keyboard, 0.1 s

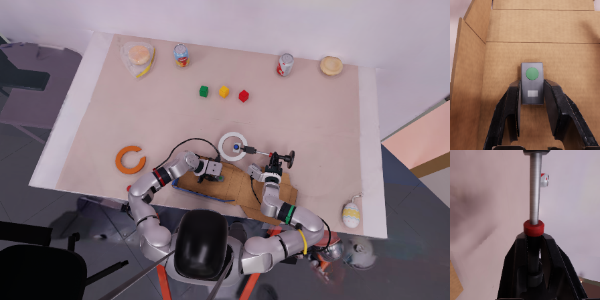R 203 953 345, 20 26 94, 4 -97 26, 13. L -15 1041 284, 63 76 -15, -24 0 -97, 23. Camera 1057, 1 93 36, 100 -2 0

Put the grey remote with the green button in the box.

R> x13 L> x23
